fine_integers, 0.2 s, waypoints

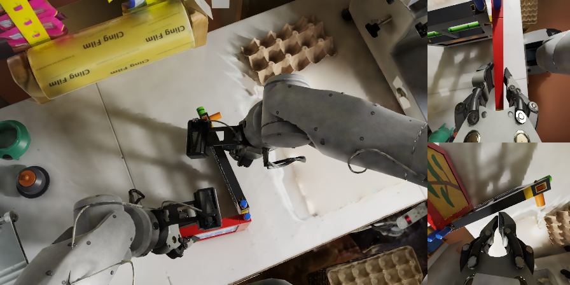R 432 -140 157, 13 27 -95, 91 -42 0, 0. L 318 -1 151, -9 -51 -86, -98 18 -1, 19. Camera 200 2 1063, 28 -12 -95, -39 -92 0
43213,-13999,15667,-24884,-15882,-3858,0,31828,-60,15146,17186,-20651,4879,1913

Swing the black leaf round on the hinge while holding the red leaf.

43202,-14683,15673,-24925,-15857,-3831,0,31869,-383,15249,17190,-20666,4886,455
